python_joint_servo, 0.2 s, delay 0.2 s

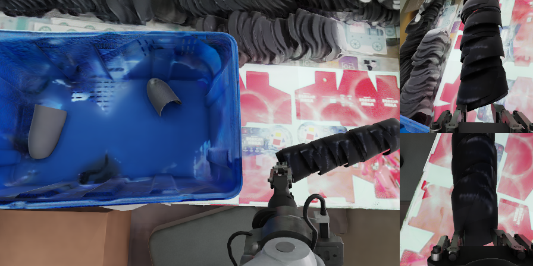R joints 100 29 -149 87 41 6 -69, 445 -446 269, 10 24 -97, 99 3 11, 41. L joints -55 -74 90 -114 -85 36 -16, 439 -137 261, 44 -49 -75, -87 -2 -50, 37. Camera 462 98 823, 17 -14 -97, -27 -96 10
right.servo_j([1.747, 0.500, -2.605, 1.526, 0.719, 0.105, -1.203])
right.gripper.move(0.041)
left.servo_j([-0.952, -1.297, 1.571, -1.993, -1.490, 0.631, -0.281])
left.gripper.move(0.037)

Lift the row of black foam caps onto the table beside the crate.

right.servo_j([1.748, 0.401, -2.645, 1.479, 0.626, 0.190, -1.201])
right.gripper.move(0.040)
left.servo_j([-0.900, -1.474, 1.603, -1.952, -1.618, 0.556, -0.469])
left.gripper.move(0.036)
